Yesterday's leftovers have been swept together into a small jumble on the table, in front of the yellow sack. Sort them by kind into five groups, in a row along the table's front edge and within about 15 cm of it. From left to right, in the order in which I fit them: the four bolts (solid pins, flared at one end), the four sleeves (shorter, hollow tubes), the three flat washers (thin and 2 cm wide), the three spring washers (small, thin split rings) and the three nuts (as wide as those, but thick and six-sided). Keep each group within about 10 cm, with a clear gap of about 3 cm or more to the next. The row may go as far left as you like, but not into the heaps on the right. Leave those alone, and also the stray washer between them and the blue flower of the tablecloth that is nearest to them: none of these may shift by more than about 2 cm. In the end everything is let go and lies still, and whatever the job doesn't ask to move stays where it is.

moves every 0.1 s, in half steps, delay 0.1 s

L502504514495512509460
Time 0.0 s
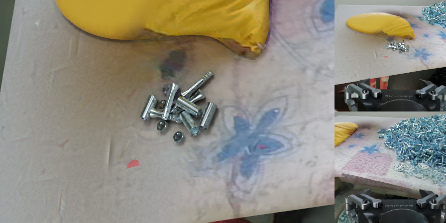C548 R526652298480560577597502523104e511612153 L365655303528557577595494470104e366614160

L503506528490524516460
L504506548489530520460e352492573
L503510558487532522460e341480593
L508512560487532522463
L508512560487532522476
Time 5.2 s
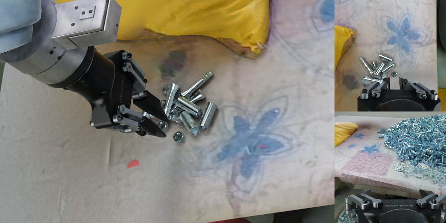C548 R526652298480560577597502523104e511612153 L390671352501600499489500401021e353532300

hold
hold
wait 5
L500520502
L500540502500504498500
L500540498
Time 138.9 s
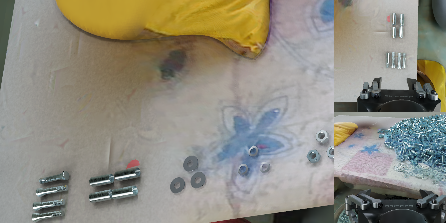C548 R526652298480560577597502523104e511612153 L333653345502600499495499400056e333518277

hold
hold
hold
hold
hold
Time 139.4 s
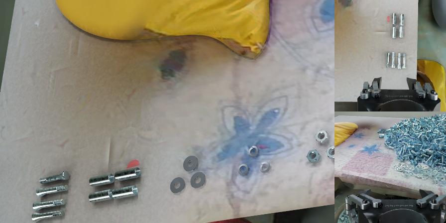C548 R526652298480560577597502523104e511612153 L333653345502600499495499400056e333518277

hold
hold
hold
hold
hold
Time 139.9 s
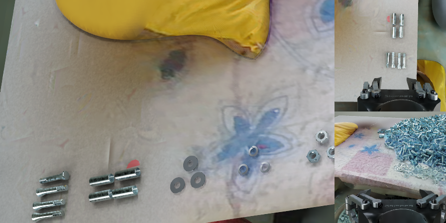C548 R526652298480560577597502523104e511612153 L333653345502600499495499400056e333518277

done
